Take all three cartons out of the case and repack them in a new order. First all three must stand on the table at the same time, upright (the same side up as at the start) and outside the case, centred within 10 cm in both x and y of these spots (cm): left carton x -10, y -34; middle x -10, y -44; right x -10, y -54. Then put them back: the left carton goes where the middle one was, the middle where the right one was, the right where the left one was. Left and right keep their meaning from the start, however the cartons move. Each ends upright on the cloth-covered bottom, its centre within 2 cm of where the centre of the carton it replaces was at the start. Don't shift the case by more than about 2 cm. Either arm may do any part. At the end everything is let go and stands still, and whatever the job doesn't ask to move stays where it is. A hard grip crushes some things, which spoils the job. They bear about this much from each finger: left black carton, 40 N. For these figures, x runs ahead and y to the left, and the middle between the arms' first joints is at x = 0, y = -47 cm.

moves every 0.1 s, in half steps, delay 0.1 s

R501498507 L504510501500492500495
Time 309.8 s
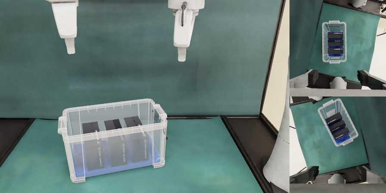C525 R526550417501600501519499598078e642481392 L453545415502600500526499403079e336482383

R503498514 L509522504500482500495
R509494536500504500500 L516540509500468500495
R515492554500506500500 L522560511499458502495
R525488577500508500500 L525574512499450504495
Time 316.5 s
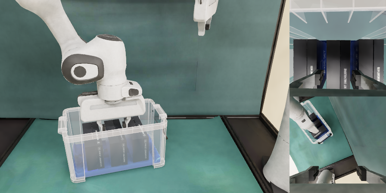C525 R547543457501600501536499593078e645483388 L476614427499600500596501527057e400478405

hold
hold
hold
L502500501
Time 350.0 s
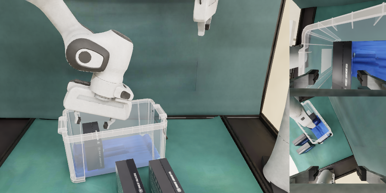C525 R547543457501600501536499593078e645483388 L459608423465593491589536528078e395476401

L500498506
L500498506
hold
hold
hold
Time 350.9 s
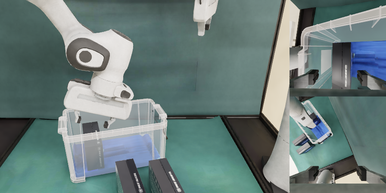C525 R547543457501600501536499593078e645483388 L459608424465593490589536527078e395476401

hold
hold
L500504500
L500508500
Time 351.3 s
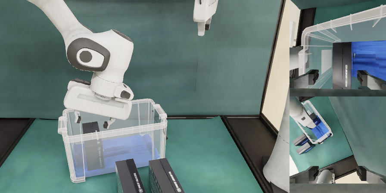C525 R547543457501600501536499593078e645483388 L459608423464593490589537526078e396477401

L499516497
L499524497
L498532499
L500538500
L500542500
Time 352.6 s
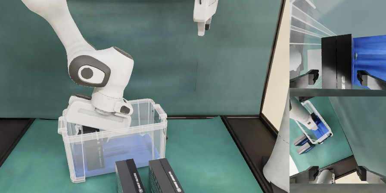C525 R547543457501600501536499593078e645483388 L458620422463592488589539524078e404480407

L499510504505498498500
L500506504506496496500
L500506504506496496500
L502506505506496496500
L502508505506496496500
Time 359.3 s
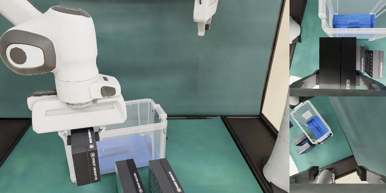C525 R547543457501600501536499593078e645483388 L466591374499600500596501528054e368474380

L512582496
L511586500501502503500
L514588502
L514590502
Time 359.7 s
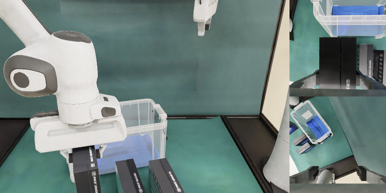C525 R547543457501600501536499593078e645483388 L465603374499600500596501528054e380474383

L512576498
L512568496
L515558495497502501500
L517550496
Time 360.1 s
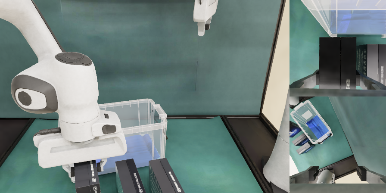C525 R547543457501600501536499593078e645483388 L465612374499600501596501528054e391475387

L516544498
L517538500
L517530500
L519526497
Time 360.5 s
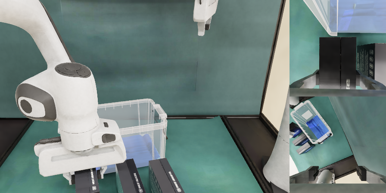C525 R547543457501600501536499593078e645483388 L465619374500600501596500529054e398477391

L519526495
L520526493
L521528491
L521526491
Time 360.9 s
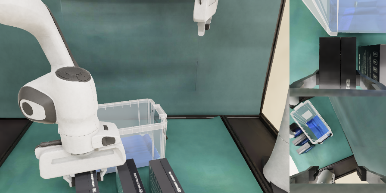C525 R547543457501600501536499593078e645483388 L464621375500600501596500529054e401478392

L523520492
L523516492
L522512494
L522510494
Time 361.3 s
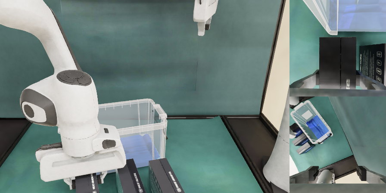C525 R547543457501600501536499593078e645483388 L464623374500600500596500529054e404479393

L520510493
L517510494
L512508496
L507506499
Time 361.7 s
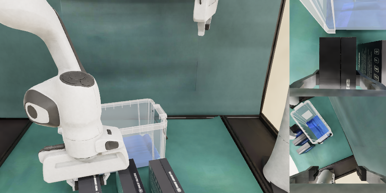C525 R547543457501600501536499593078e645483388 L467623374500600500596500528054e405480394

hold
hold
L496496505
L496496505
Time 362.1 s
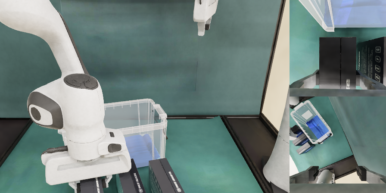C525 R547543457501600501536499593078e645483388 L467624373499600499596501528054e408481395

L496496505
L496496505
L496496505
L496496505
L497494503
L497500503
L497506503
L497512503
L497518501
L498516495
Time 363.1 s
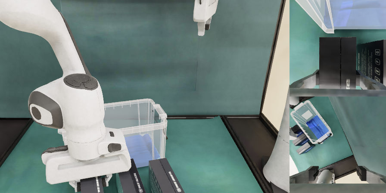C525 R547543457501600501536499593078e645483388 L467625375499600501596501528054e408481395

L498516488
L498514484496502499519
L500514485496502499519
L500512485496500499512
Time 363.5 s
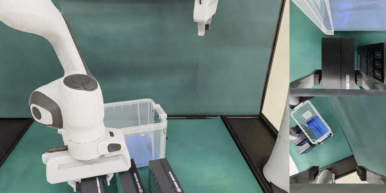C525 R547543457501600501536499593078e645483388 L467625375499600502596500527068e408481395

L499512487
L499512487
L499510491
L500494496
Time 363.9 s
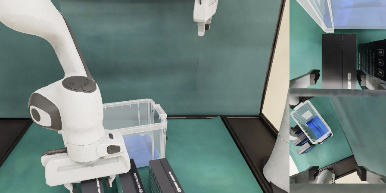C525 R547543457501600501536499593078e645483388 L467626374500600501596500527074e409481395

L500476500
L504442501
L505412504
L529408520
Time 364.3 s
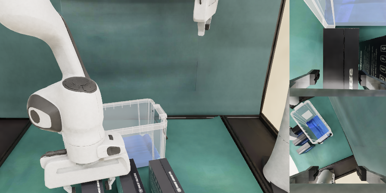C525 R547543457501600501536499593078e645483388 L468625372499600498596501529074e408481394

L550416535507504499500
L558436538506502500500
L570464535
L572484529
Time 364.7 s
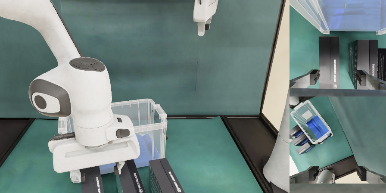C525 R547543457501600501536499593078e645483388 L475615375502600500596498528074e401478392

L569496526
L554504522500504506500
L546510519500504506500
L540512514500504506500
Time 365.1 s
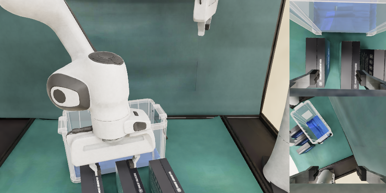C525 R547543457501600501536499593078e645483388 L484613378502600500596498529074e404479395

L538508513500504504500
L534506512
L530502510
L520498508
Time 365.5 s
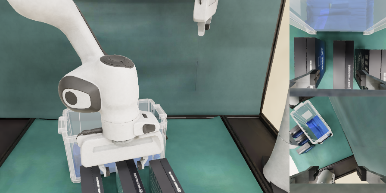C525 R547543457501600501536499593078e645483388 L488615379502600499596498528074e409481397

L515502506
L511504504
L511508504
L512508503
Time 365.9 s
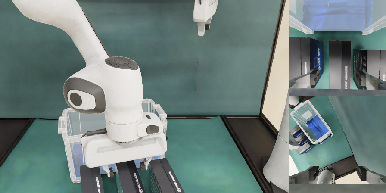C525 R547543457501600501536499593078e645483388 L490617380502600499596499527074e411483398

L511504500
L510500497
L510496497
L509492499
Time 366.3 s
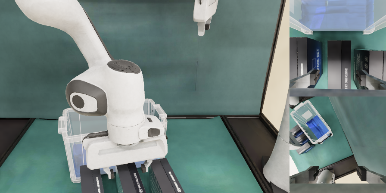C525 R547543457501600501536499593078e645483388 L490619380501600499596500527074e413484399

L508492501
L506492500
L506492500
L502494501
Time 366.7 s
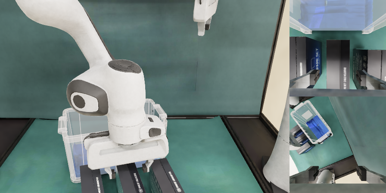C525 R547543457501600501536499593078e645483388 L491618380501600499596499527074e413484399

L500496500
hold
hold
hold
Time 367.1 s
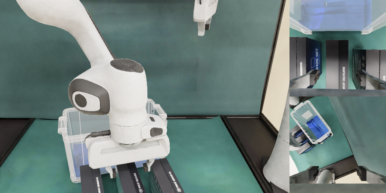C525 R547543457501600501536499593078e645483388 L492618380500600500596500527074e413484399

L497506501
L497514503
L497526503
L497538503
L498542499
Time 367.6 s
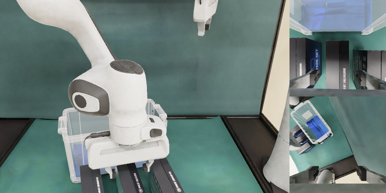C525 R547543457501600501536499593078e645483388 L491619381499600501596500527074e414484399

L501540496
L506530496
L508518497
L510510497497500497495
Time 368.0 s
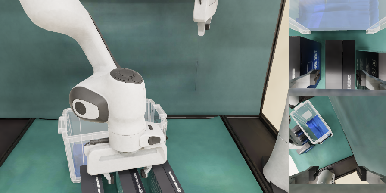C525 R547543457501600501536499593078e645483388 L490624381498600501596501527074e417486399

L509506499497500497495
L507504499497500497495
L507504499497500497495
L505504498497500497495
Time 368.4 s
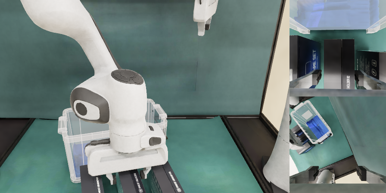C525 R547543457501600501536499593078e645483388 L490624381499600501596501527063e418487400

L503504499497500497495
L500504500498500499495
L500502500500500500495
L498500499500500500495
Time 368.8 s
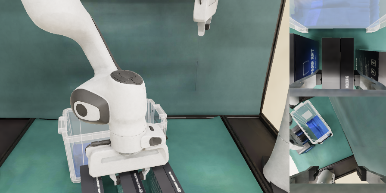C525 R547543457501600501536499593078e645483388 L491625381500600500596500527054e418487400

L498500499500500500495
L498500499500500500495
L498488499500500500508
L498474499
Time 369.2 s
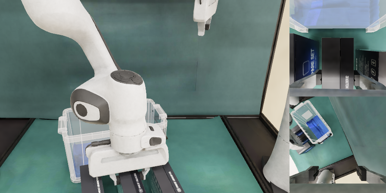C525 R547543457501600501536499593078e645483388 L491625381500600500596500527054e418487400

L498444499
L500414500
L497374503501500498500
L491342507
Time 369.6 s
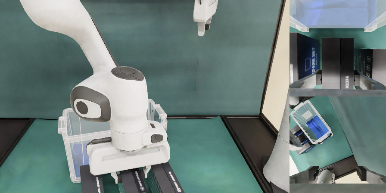C525 R547543457501600501536499593078e645483388 L492621379501600499596500528054e415485399

L485324511505502498500
L480318513505502498500
L475322518505502498500
L475328524503500497500
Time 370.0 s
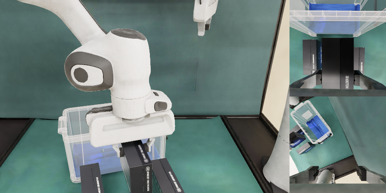C525 R547543457501600501536499593078e645483388 L494598380503600500596498528054e400478393

L474366548504500495500
L476402570502500494500
L476434587502500494500
L474464597500500496500
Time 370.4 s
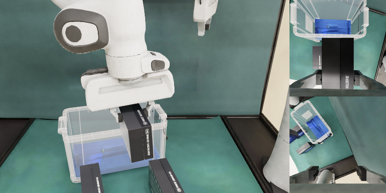C525 R547543457501600501536499593078e645483388 L494578386507600503596492527054e385474388

L470484600500500496500
L469492599500500496500
L472494570
L472492569501500492500
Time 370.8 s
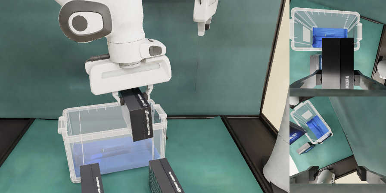C525 R547543457501600501536499593078e645483388 L494576401509600503596490527054e383473389

L473492571502500490500
L473490582502500490500
L473490567501500492500
L473490571501500492500
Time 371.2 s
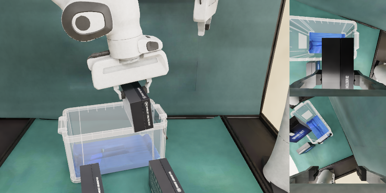C525 R547543457501600501536499593078e645483388 L493576411512599504595487527054e382473390

L474490569502502490500
L477492568502502490500
L476494553500500494500
L478498545500500494500
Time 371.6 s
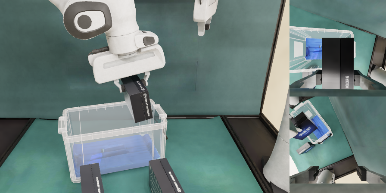C525 R547543457501600501536499593078e645483388 L492576423516598506595483527054e382473391

L481502536499500493500
L483506532499502491500
L484508528499502493500
L486508524499500493500
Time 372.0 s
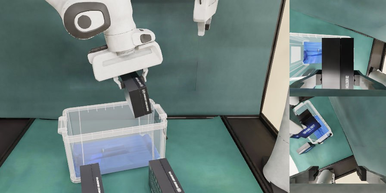C525 R547543457501600501536499593078e645483388 L491576429519598507594480527054e382473392

L487506516
L489508511
L488512508498500495500
L488516508499502493500
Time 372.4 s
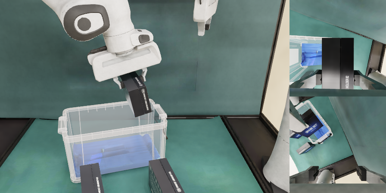C525 R547543457501600501536499593078e645483388 L491577432521597507594478527054e383473393

L487518510499502493500
L486514507
L487508506
L488502504
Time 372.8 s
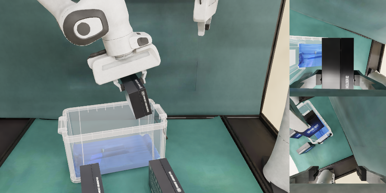C525 R547543457501600501536499593078e645483388 L491579433523597507593476526054e384473394

L488498502
L488498502
L490498498
L493496495
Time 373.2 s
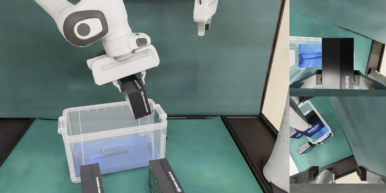C525 R547543457501600501536499593078e645483388 L490580434524597506593475526054e384474394

L496494494
L495492496
L496492499
L496494500
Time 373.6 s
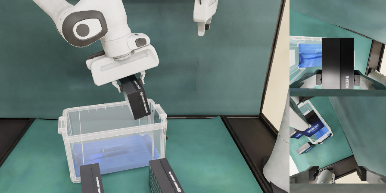C525 R547543457501600501536499593078e645483388 L490580433524597506593475526054e383473394

hold
hold
hold
hold
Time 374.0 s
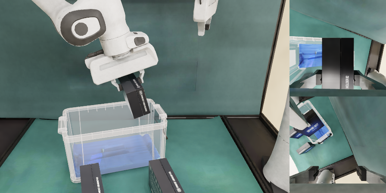C525 R547543457501600501536499593078e645483388 L490579433525597507593474526054e383473393

hold
L501510498
L501520498
L503536499
L504550500
L510570502
L514588502
